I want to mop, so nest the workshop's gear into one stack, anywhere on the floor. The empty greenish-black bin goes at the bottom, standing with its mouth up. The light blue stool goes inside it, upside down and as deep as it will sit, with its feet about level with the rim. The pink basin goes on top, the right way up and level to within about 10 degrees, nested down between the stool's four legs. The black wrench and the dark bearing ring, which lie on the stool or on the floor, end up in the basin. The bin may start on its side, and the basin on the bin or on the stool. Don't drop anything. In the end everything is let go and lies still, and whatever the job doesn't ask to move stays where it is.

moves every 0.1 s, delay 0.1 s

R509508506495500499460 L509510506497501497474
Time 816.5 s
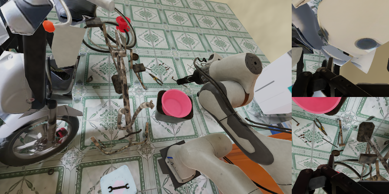C559 R576631359483588544408501461087e618586217 L302595253484587546406501465088e413567164

R518516512490500499460 L518519512494502494474
R534529523483500497463 L534535521490504488476
R547536533477500496472 L546545528488505485486
R558543542473499495482 L556553532489505482495
R564547547471499495491 L562557533490505481500
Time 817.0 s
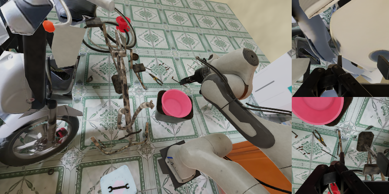C559 R586641364482594528408494462048e616577229 L313608259498593536405509470061e412566167

R568550550471498496500 L565560529493505481500
R569552550472498496500 L567562525496505481500
R567552548474497499500 L566565521498505481500
R563551547477497501500 L564567519500504481500
R500500500500500500500 L500500500500500500500
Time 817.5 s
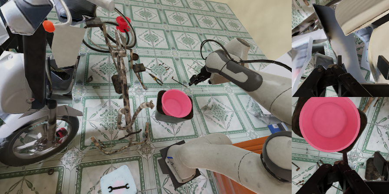C559 R611661377482598496408482465048e611562260 L328624266515594530406523473062e411565170

R500500500500500500500 L500500500500500500500
R485486491504500501500 L501499501
R487483490505500502500 L504503502
R493488490504500501500 L503500502
R496493491 L503499502
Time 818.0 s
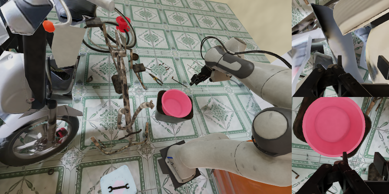C559 R612662379482598495408481465048e609560270 L327624266514594530407523472062e411564170

R497496493 L503498502
R498497494 L503498502
R498497496 L503498502
R498498498 L503498502
R498498499 L503498502
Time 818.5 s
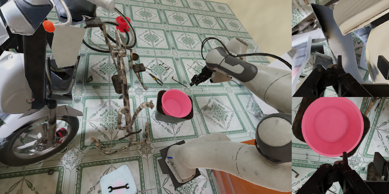C559 R612661377482598496408482465048e610560266 L327624266514594529407523473062e411564170

L502498501
L501498500
R501501502 L500498500
R501501502 L500498500
R501501502
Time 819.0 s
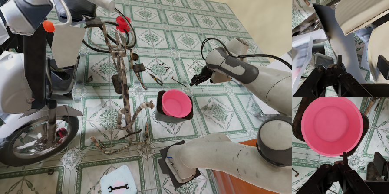C559 R611661377482598496408482465048e610561265 L327624266515594529406523473062e411564170

R501501502
R501501501
R501501501
hold
R510509506497500501500 L503487499
R520517512495500502500 L506473498499501500500
R537530521492499505500 L516458497497503502500
R548539531491498507500 L525449498495505504500
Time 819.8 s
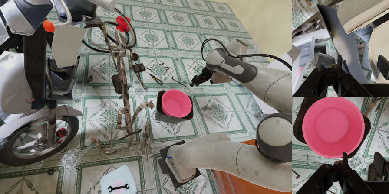C559 R615665377481598494408480466048e609561272 L329618265516594529406524475062e411565170

R557548538490497508500 L538454500491509507500
R562555542490496508500 L547462500487511509500
R561562542491495510500 L554478502484512510500
R560567541493494511500 L557490504483512511500
R552576537496493513500 L562504509483512512500
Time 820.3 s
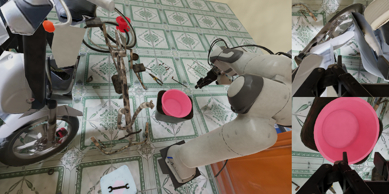C559 R635684387470594486411467467048e604567303 L348604267513598514402515490062e414565169

R544582533498493514500 L567514512482513513500
R526583525500494514500 L570529515483512513500
R512581519501495514500 L571540517485512513500
R500566514502496512500 L566551516488511511500
R495551512502496510500 L562559515490510509500
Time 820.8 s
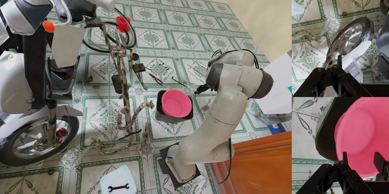C559 R646714392460589481418455464048e606584330 L377611275503600492400504509062e416564170

R496528513503497507500 L555567516494509506500
R498512514504499505500 L552572517497508502500
R500502514505500504500 L550578516500505496500
R500498512505500504500 L549581515501504492500
R500498510504500504500 L546584512503501488500
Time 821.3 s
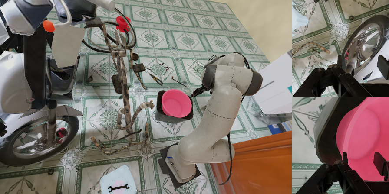C559 R645722393458588480420453463048e608590336 L399635281503599486403506522062e415564172

R500499509504500504500 L544586511504500486500
R500500507503500504500 L542587509505499484500
R499500504502500503500 L539588507506498482500
R499501501 L535590506506496482500
R498501500 L532591505506495482500
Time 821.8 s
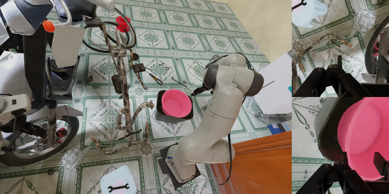C559 R646721395455588484421452461048e609591336 L417665285526596491406527523062e412562178

R498501500 L526589503505493485500
L520587501505491488500
L512574499503492492500
L505562498502493496500
L499541498501495499500
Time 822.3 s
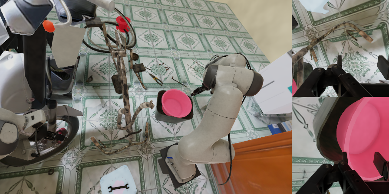C559 R645722395454587483422451461048e610591336 L427692286544590499411543517062e409560192

L496524499501497501500
L495513499
L495507499
L495505499
L495505499
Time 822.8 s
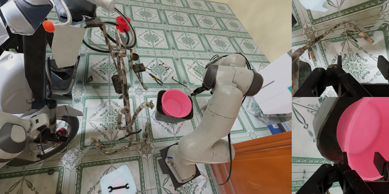C559 R645722395454587483422451461048e610591336 L427697287544590500411544515062e409559199

L496505497
L498505496
L499503497
L500502498
hold
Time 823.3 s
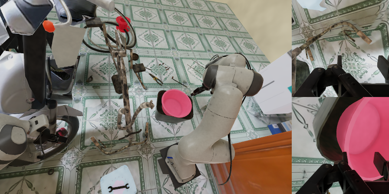C559 R645722395454587483422451461048e610591337 L426699286543590501411542515062e409559199

hold
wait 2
R499513499498500499500 L501513499500497500500
R498527498497499498500 L501527498500494500500
R496537497496499498500 L496550493499489502500
R493544498497499498500 L491568489497486504500
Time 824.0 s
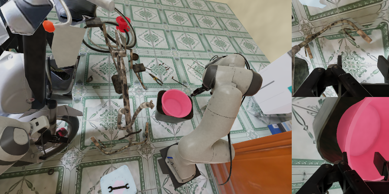C559 R645725393454587481422450462048e610593338 L427703286544590506410543510062e410560205

R491544500498499498500 L479580480494484507500
R489541500 L470585473492483510500
R491533501 L458581467491484514500
R492527501 L452575464491485517500
R494520502 L448568464491488518500
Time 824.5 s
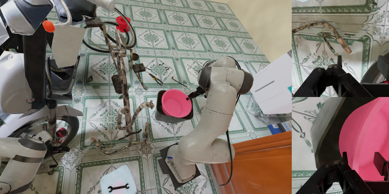C559 R640738391455586477422450463048e609599342 L415731273531595509406532485062e416566230

R496515502 L446564462491490518500
R498510502 L444563463491493517500
R499507502 L441564464492495517500
R499506502 L441569468494497515500
R499505502 L443575471495499513500
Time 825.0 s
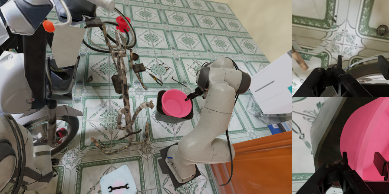C559 R640741392456587478421450463048e609601343 L395751256508600502405509471062e423583255

R499505501 L454581479497501509500
R499504499 L461585484498503506500
R500502498 L471577491499503503500
L478567495500503502500
L487546500
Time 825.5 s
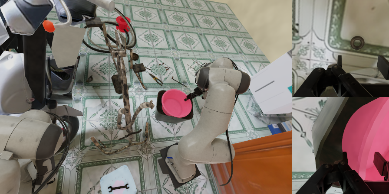C559 R639742392456587479421451462048e609601343 L382775247500600499404500471062e429609273

L494528503
R499498500 L499514506
R498498501 L502507508
R498498501 L504504508502500498500
R499498500 L504504507502500498500
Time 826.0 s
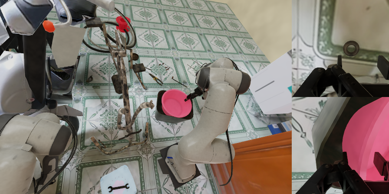C559 R639742392456587479422451462048e609601343 L379781247498600498404498473062e431620276

R500498500 L504504505
R500498500 L503503503
R500498500 L501502500
R500498500
R500498500
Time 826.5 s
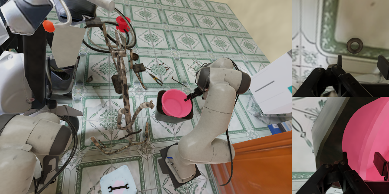C559 R639742392456587479422451462048e609601343 L380782248500600500404500473062e431620276

hold
hold
hold
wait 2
R500500499500500499460 L500514500
R500499500500500499460 L500529499
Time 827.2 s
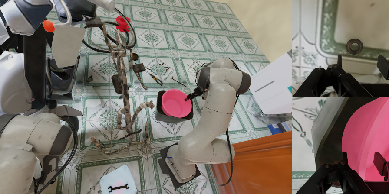C559 R639742392456587479422451462046e609601343 L380782248500600500404500473062e431623277

R500499500500500499460 L500541498
R500499500500500500463 L500549496
R500500500500500500473 L500546495
R498500499499500500482 L500539495
R498500498499500500485 L499529497
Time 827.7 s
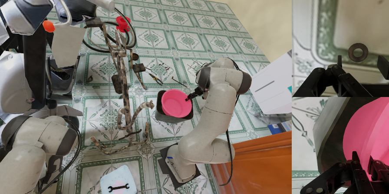C559 R640742392457588480421452462015e609601343 L380795248500600500404500474062e432633278

R498500498499500500485 L500520499
R497487498499500500485 L501512500
R497474498 L502507500
R494451499 L503503499
R492429498 L503502499
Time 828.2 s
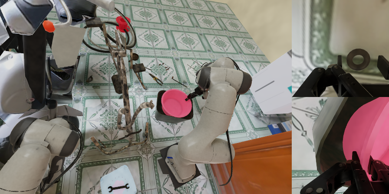C559 R639739393457588480421453462015e608597341 L379800248500600500403500474062e432640279

R477416498499500502490 L503501499
R462411496499502503490 L504501499
R440426494499504505490 L503501499
R425444491499505506490 L502501499
R415467488499506506490
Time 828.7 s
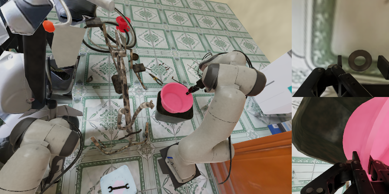C559 R625715394454587481421451464015e603584331 L380800248500600500404500473062e432640279

R411484488499507506490
R411498490499508506490
R414506492500509505490
R418512493500509504490
R421516495500508502490
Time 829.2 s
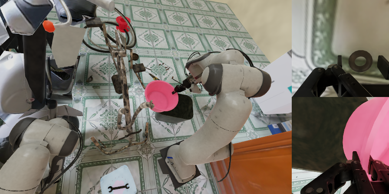C559 R591717389448583482422445470015e594577323 L380801248500600500404500472062e432640279

R424521494500508501490
R425526495501507500490
R428533494501506499490
R431540493500505499490
R434547492500505498490
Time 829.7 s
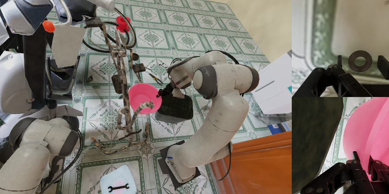C559 R562729384448584486419446475015e585579324 L380801248500600500404500473062e432640279

R433551490499505498490
R434555490500504498490
R436558492500503498490
R439562496501503498490
R441565498502503498490
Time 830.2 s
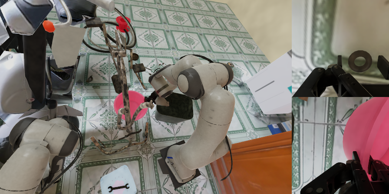C559 R538748373452587485416450480015e572589331 L380801248500600500404500473062e432640279

R449564501503503499490
R455561503503502500490
R466551507503502501490
R474542511503502502490
R480534514503502502490
